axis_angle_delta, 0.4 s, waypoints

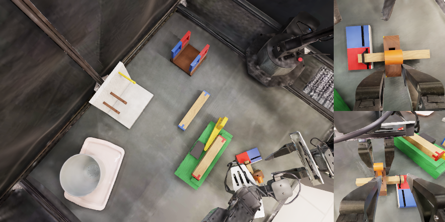R -178 -129 99, 46 79 -41, 87 -50 0, 37. L -169 -58 34, -22 -41 -88, -85 52 -3, 24. Camera 97 35 766, 12 -14 -98, -77 -64 0

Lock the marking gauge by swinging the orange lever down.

right position: 0.0 0.0 0.0; rotation: 0.92 0.02 -0.38 0.1; gripper: 3.6
left position: 0.2 0.3 -0.8; rotation: 0.85 -0.37 -0.37 1.0; gripper: 0.0
